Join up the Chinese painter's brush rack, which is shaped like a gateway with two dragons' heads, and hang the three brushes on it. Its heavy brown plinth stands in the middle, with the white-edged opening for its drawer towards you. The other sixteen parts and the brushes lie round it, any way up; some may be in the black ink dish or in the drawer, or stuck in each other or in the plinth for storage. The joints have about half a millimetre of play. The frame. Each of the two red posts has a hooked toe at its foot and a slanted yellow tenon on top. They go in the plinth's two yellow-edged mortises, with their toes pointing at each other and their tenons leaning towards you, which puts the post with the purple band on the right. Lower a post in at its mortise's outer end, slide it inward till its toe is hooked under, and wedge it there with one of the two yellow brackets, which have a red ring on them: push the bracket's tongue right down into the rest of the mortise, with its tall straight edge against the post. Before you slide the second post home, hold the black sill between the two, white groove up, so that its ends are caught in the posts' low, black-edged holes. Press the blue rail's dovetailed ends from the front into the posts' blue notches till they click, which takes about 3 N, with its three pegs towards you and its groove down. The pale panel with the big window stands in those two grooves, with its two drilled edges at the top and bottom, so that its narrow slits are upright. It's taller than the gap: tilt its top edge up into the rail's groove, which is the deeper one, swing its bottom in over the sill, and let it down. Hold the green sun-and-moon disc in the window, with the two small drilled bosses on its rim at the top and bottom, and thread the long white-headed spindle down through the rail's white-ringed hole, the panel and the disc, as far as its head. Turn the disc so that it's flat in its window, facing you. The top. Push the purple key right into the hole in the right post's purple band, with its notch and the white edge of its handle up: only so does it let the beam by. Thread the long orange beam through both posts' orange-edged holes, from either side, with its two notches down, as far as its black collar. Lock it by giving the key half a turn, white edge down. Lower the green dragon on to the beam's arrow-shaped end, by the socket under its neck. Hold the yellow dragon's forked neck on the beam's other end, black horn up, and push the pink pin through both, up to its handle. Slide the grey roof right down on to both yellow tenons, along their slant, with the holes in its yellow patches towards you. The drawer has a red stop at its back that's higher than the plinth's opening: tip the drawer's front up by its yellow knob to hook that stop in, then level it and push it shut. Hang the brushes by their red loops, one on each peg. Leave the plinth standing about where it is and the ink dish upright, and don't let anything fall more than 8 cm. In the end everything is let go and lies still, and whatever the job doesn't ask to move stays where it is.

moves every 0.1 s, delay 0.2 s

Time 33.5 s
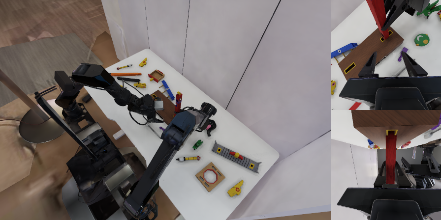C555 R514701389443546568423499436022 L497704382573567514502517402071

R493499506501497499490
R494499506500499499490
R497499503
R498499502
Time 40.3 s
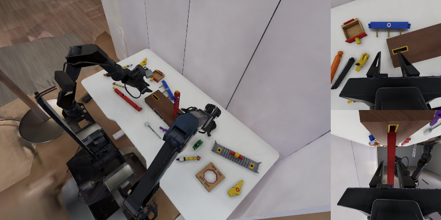C555 R517698386442543569424500435035 L475705436555576534546506411047

L487505536497491502500
L487507536497491502500
L488506537496491502500
L488506536497490502500
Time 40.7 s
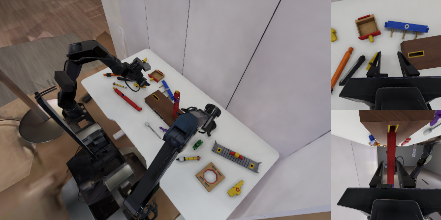C555 R517698386442543569424500435035 L470706449550579537555504417047

L487505537497490501500
L487506537497491501500
L487506537497491501500
L488507536497491502500
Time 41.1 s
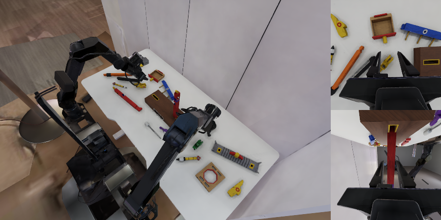C555 R517698386442543569424500435035 L466707462544581539565502424047

L488507536497491502500
L488507536497491501500
L487507537497491501500
L487508537497491502500
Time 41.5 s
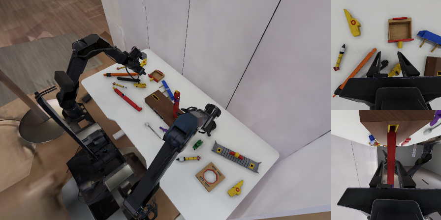C555 R517698386442543569424500435035 L461709476537583541573501432047

L488508536497491502500
L489508536497491501500
L490508533497492501500
L491508529498493501500
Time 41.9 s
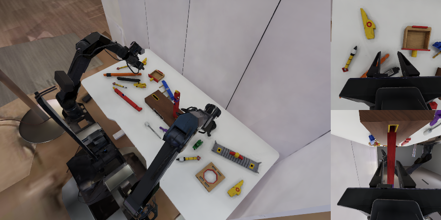C555 R517698386442543569424500435035 L456712489530586542580501440047

L493507523498494500500
L496505513499497500500
L498505511499498500500
L498505510499498500500
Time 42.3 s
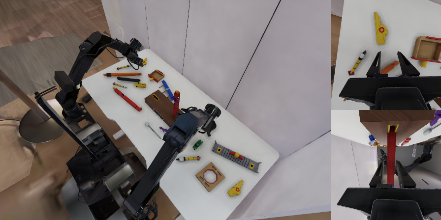C555 R517698386442543569424500435035 L453714498527587542584500446047

L498506511499497500500
L497506510499497501500
L498505509
L498505508499498500500
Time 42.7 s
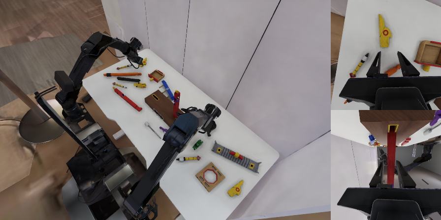C555 R517698386442543569424500435035 L453715502525587542586500449047

L497505508
L497505508
L499504505
L499502502
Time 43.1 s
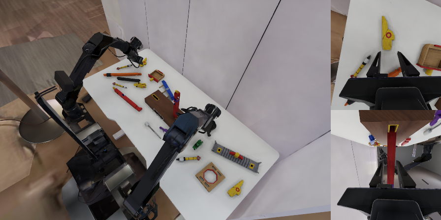C555 R517698386442543569424500435035 L452716504524587542587500450047

hold
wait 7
L501504502
L502507503499500500500
L502509504
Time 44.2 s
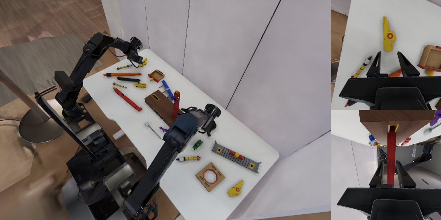C555 R517698386442543569424500435035 L452717505524587542587500450047

L501508504
L501507504
L502506504
L502504503
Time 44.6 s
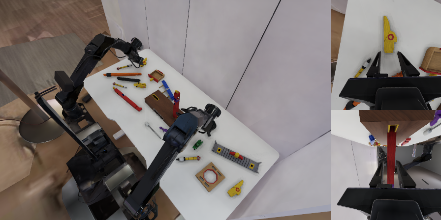C555 R517698386442543569424500435035 L452720506524588541587499451047

L501502502
hold
hold
hold
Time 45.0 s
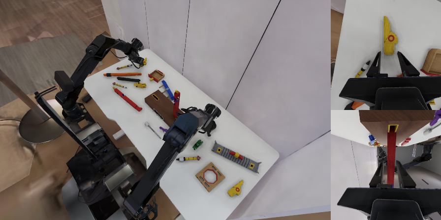C555 R517698386442543569424500435035 L453721507524588541587499451047

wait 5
L501501500499500502500
L502502501499500503500
L503504503
L501507503
L500507503
L501506503
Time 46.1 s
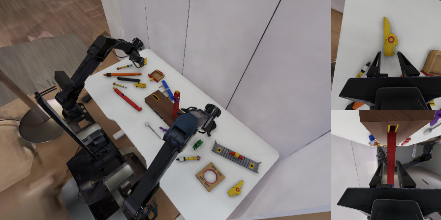C555 R517698386442543569424500435035 L454722508523589540587500450047

L502506503
L501506502
L500504501500500501460
L500501501500500500460
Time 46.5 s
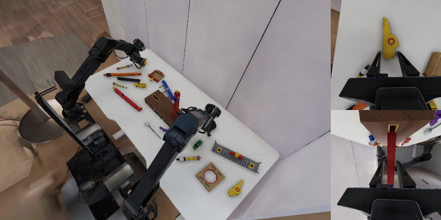C555 R517698386442543569424500435035 L454725509523589540587500450047

L500499501500500500466
L499500500500500501472
L499500500500500501472
L499499500500500500472
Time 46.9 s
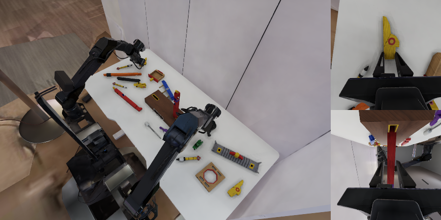C555 R517698386442543569424500435035 L454725509523589540587500450029

hold
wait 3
R500494497505497495500 L501488499
R500487493510494491500 L503475498
R501485493512494489500 L508471486503501497490
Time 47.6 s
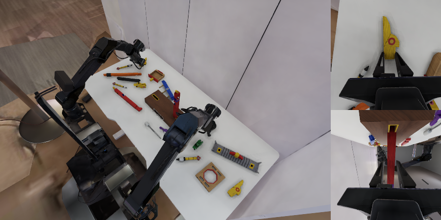C555 R517698386441543569425504434035 L454725509522589539587501450029

R501488494511494489500 L513473476505502495490
R502494495507497493500 L509484474503502497490
R501495495506498495500 L509490472503502497490
R500495495508497494500 L509491469503502496490
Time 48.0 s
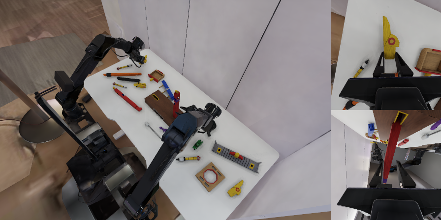C555 R516693385441541570433524429035 L457715503527587542585499448029

R501495495508496493500 L509489463503502496490
R501495495508496492500 L514485461505503495490
R501495496508496492500 L513487461505503495490
R500494496508496492500 L511489461504503495490
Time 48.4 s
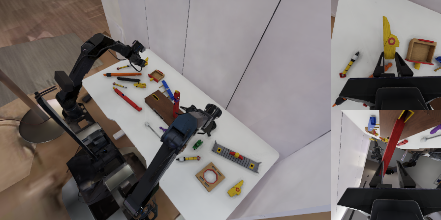C555 R515691383440538570441539429035 L460712491532583546584497446029

R500495495508496493500 L511490461504503495490
R500496495508496493500 L511489461504503495490
R501496495507496493500 L512489460504504495490
R500496495508496493493 L512489461504504495490
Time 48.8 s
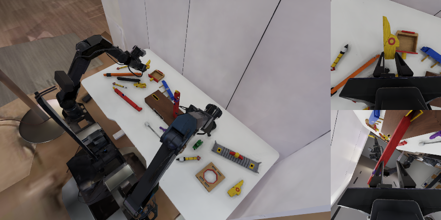C555 R515689382440537571451554431035 L464709477539578550582495443029

R501496495508496493493 L512490461504503495490
R501495495508496492495 L511490461504503495490
R501496496508497493500 L512490461504504495490
R500495496509496493500 L512490461504503495490
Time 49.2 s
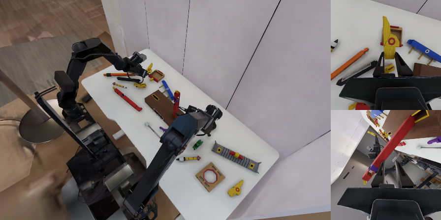C555 R514688381438535571462566435029 L469705463546572552579494440029

R500496496508496492500 L512490461504503495490
R501496496507496493500 L512491460504504495490
R501495497509496492500 L512491461504504494490
R502495497509496492500 L511491461504503494490
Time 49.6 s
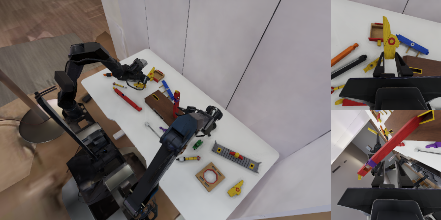C555 R513687380437533570475577441029 L473702449552566555577493436029

R501496496508496492500 L511492460504503495490
R501496496508497493500 L512492460504504495490
R501496497508496493500 L512492460504504495490
R500496496508496492500 L512491461504503495490
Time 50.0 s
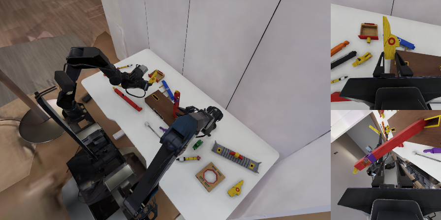C555 R513685379436531570487586450029 L477699435558559556574492433029

R500497497508496493500 L513492460504504495490
R500498497508496493500 L514492460504504494490
R501500498504498496500 L509495474502502496490
R502499498505498496500 L509495474502502496490
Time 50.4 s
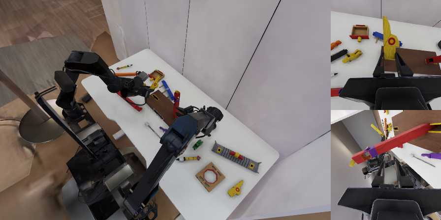C555 R512683378435530570501592461029 L481696422564551558570491430029

R501499497507497494500 L510493471503502495490
R501498497508497493500 L513493460503504495490
R500498497508496493500 L513493458503504495490
R500497497508496492500 L513492460504504495490
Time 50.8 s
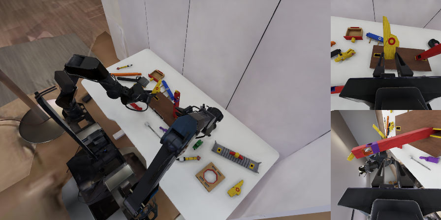C555 R511683377434529569510595470029 L485694411568545558568491427029

R501497497507496493500 L512492460504504495490
R501498497508496493500 L512492460504503494490
R501498497508496493500 L513492459504503494490
R500499497508496493500 L513493459504504495490
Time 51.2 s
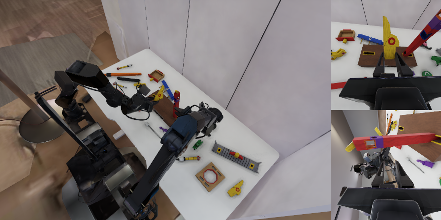C555 R510681376432528568523596483029 L489690397573537558565491424029

R500498498507496493500 L512494461504504495490
R500499498506497494500 L510494465503503495490
R501499498505498495500 L509495470502503496490
R500499498505498496500 L508495475502502497490
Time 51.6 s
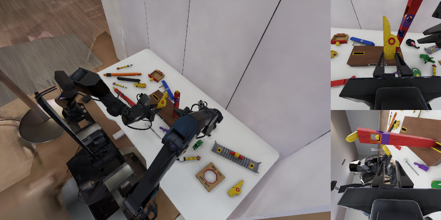C555 R510680375431527567533594496029 L493688383577529557561491421029

R501499499503498497500 L505496482502501497490
R499499499506497494500 L503498490
R498499498510495490500 L501500496
R495498497512493488500 L501499498
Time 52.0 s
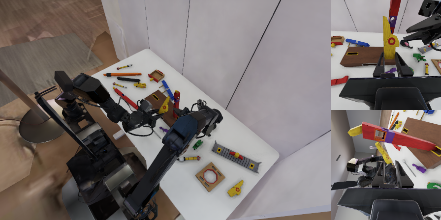C555 R509680375430527566540592504029 L495687377579526556559492420029

R495498498511493489500 L500498498
R495499499511493489500 L500499499
R495499499511493489500
R493500501509494491500
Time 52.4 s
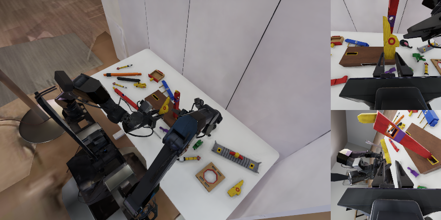C555 R508678374429527565553581525029 L495687377579526556559492420029

R493500502507495493500
R493500503507496493500
R495500502504497495500
R497500500502499498500
